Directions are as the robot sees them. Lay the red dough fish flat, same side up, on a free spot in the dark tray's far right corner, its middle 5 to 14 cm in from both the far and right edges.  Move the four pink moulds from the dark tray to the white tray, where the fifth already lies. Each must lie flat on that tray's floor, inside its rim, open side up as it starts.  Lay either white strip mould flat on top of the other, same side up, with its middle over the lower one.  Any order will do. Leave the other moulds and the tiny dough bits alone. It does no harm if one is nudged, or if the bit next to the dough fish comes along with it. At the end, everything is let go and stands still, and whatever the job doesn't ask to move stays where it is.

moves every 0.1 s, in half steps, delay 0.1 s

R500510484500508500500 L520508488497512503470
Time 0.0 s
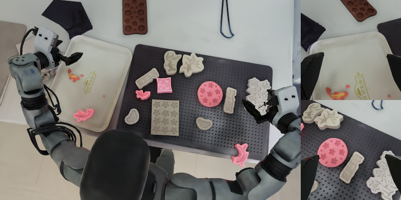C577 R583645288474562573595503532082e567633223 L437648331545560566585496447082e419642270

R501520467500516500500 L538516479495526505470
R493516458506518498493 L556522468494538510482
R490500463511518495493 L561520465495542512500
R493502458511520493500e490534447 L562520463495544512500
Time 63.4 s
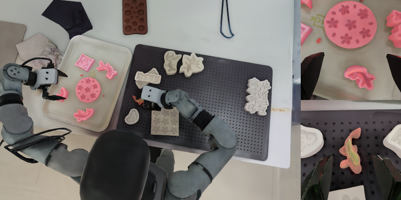C577 R495689294431571514524503597047e554643253 L422675304558581499500499400081e414629263

R496512499
R495502497
R495502497
R495502497
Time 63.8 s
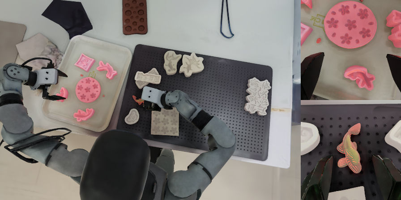C577 R495692294431571515524502597047e554644253 L422675304558581499500499400081e414629263

R495502495
R497502497500500500461
R497502497500500500461
R497502497498500501475
R500506494496500499492
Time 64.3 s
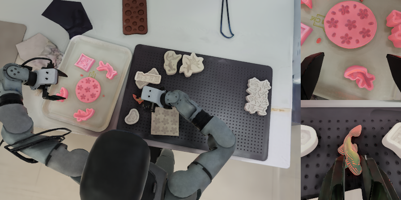C577 R494691295431570517524501597017e554644253 L422675304558581499500499400081e414629263

R500506494498500499493
R500506494498500499493
R500504494498500499493
R500482494
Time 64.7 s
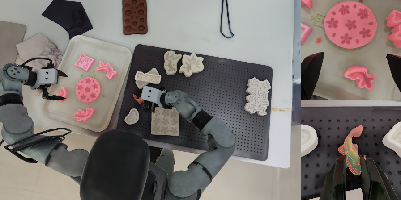C577 R494691295431570516524501597016e554644253 L422675304558581499500499400081e414629263

R498460494
R499442496
R493424504503500505490
R491442506505498505490
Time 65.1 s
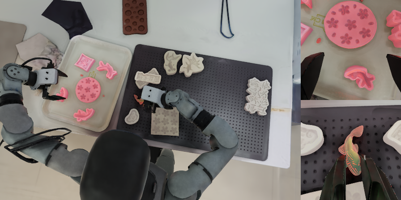C577 R496687294433573515525504597015e554642254 L422675304558581499500499400081e414629263

R493464504505498505490
R493480506505498505490
R494480508505498505490
R494482508505500505490
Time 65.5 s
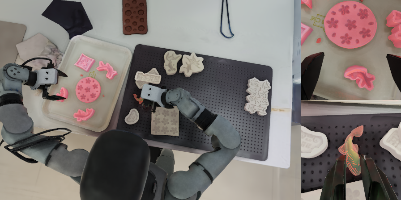C577 R495684293433573514525504597015e555639254 L422675304558581499500499400081e414629263

R494482510505500505490
R494484508505500503490
R497490505
R499494502
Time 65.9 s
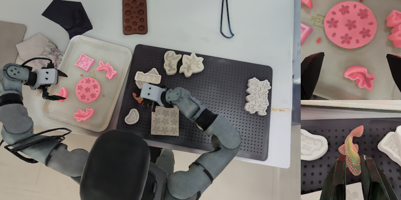C577 R495682294432572515524503597015e555639254 L422675304558581499500499400081e414629263

hold
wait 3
R530498504500514500490
R558494509500528500490
R579494510500538500490
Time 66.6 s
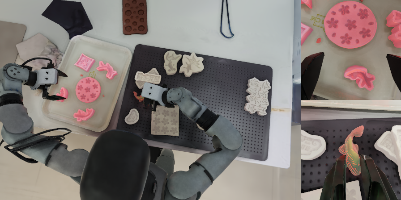C577 R498681295433571519529502596015e556638252 L422675304558581499500499400081e414629263

R579494508501538502490
R555496506501528502490
R554494508499528502490
R560492509499532502490
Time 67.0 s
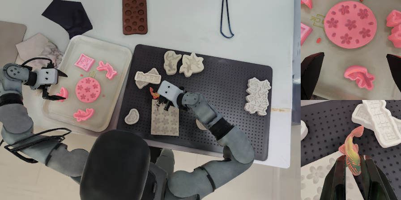C577 R510680297438572533548502588015e562636244 L422675304558581499500499400081e414629263

R558496507498528501490
R560498507500528500490
R566498507500532500490
R562500506500530500490
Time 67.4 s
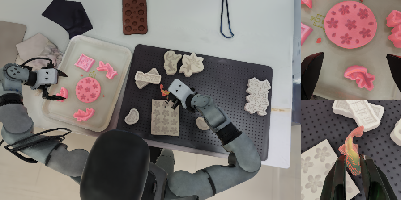C577 R521679298445572543563502578015e564634239 L422675304558581499500499400081e414629263

R560498509499530502490
R570500512499534502490
R565500511501532502490
R574500513500536500490
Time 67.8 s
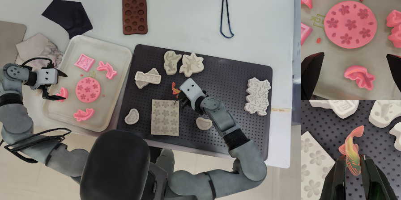C577 R531678299453572551575502566015e566632235 L422675304558581499500499400081e414629263

R582500513500538500490
R573502511500534500490
R575504511500534500490
R582502511500538500490
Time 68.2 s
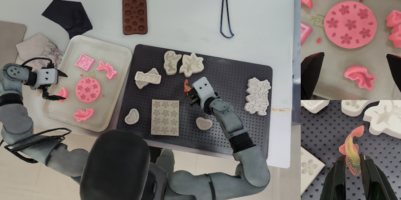C577 R541678301463571559586502552015e566630232 L422675304558581499500499400081e414629263

R577502508498534501490
R579504510498536501490e502510491
R589506509498540499490e502512493
R579504508499534498490
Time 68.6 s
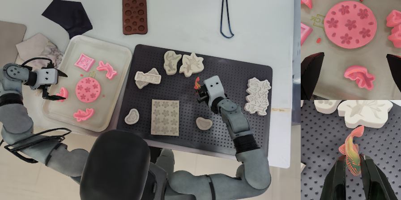C577 R552678303473572565593503536015e567630231 L422675304558581499500499400081e414629263

R581500507499536498490
R585506506498538501490
R576510505498534501490
R580510503498536501490
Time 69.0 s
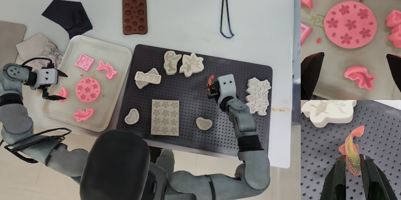C577 R563678305487572569598502517015e567632231 L422675304558581499500499400081e414629263

R586508504499540498490
R575508503498534499490
R579508502498534499490
R587510501498538501490
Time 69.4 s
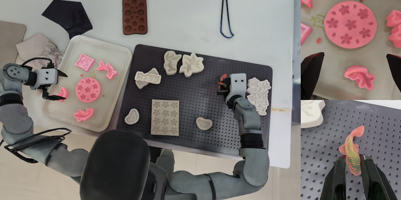C577 R574679307499571570600502499015e566633232 L422675304558581499500499400081e414629263

R578514498498534499490
R583514494495536497490
R588514495495538497490
R579516493495534497490
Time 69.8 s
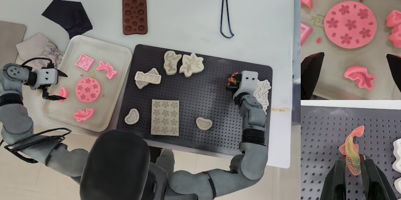C577 R585679309511570570598503482015e565635236 L422675304558581499500499400081e414629263

R566534484493528498490
R552544484493520498490
R541544489495516497490
R536532488497512495490
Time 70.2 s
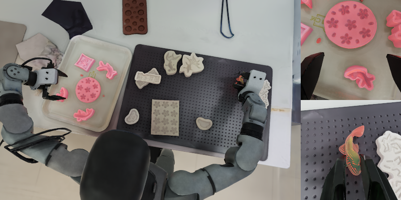C577 R593683310520571567595504468015e563637241 L422675304558581499500499400081e414629263

R527528486497508495490
R519528487495506495490
R515530486495504497490
R514530484493504498490
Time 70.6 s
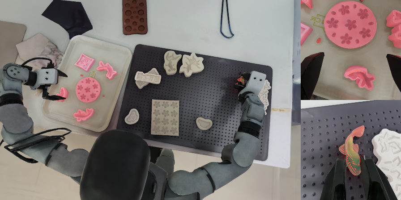C577 R595687310522571567594503465015e562640243 L422675304558581499500499400081e414629263

R516530483495502495490
R515530486493502496490
R515526486495502495490
R514520484493504498490
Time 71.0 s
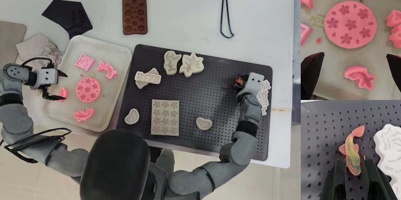C577 R595690310522571567594503465015e561641244 L422675304558581499500499400081e414629263

R515512486495504497490
R513512486495504497490
R511510487495502497490
R511508487495502497490
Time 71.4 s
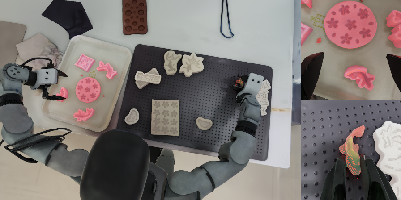C577 R595691310523571567594503465015e561642244 L422675304558581499500499400081e414629263

R511510487495502497490
R511508487495502497490
R510506489
R506506492
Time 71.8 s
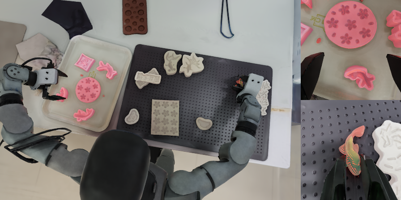C577 R596691310523571566594503465015e561642244 L422675304558581499500499400081e414629263

R506506492
R506506492
R505504495
R503504495
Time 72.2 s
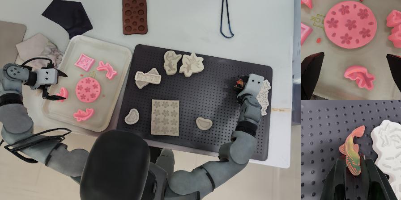C577 R596691309523571566594502465015e561642244 L422675304558581499500499400081e414629263

R501504496
R499504496
R498504499
R498504499
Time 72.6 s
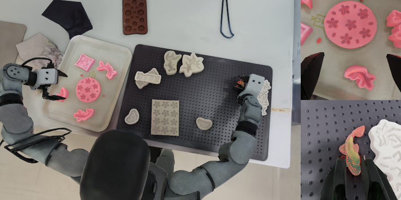C577 R597691309524571566593501464015e561642244 L422675304558581499500499400081e414629263

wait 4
R498502501500500500514
R498502501500500500514
R498502501500500500511
R492500502
